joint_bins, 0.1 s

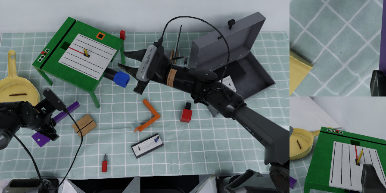R joints 31 87 -57 -71 -32 48, 326 34 295, 43 87 -23, 90 -39 21, 30. L joints 0 72 -32 -5 45 49, 207 290 87, 15 -3 -99, -72 -69 -9, 14. Camera 0 2 847, 37 -3 -93, -1 -100 3

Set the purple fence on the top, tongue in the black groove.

127 118 138 130 124 109 77 112 125 125 140 133 126 0
